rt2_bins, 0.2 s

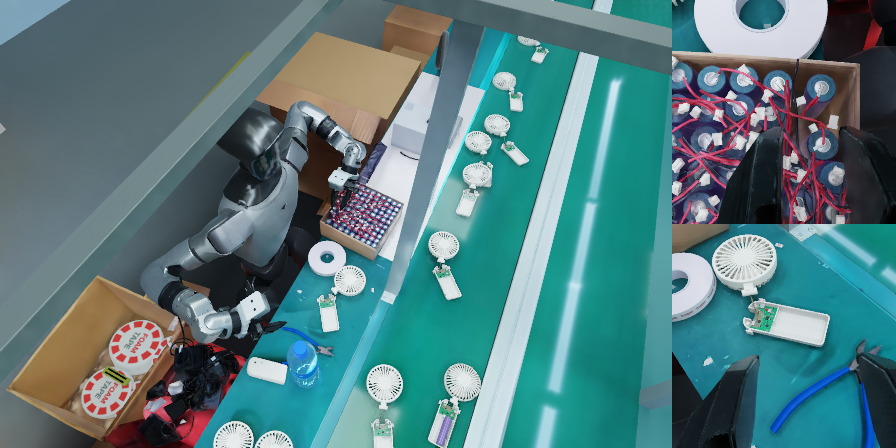R 149 -208 190, 50 67 -55, 78 -62 -4, 42. L 104 185 111, -3 -63 -78, -100 5 0, 23. Camera 433 -469 1128, -25 49 -84, 89 45 0

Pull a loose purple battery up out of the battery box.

0 128 130 128 128 128 129 125 127 127 126 129 128 124 185
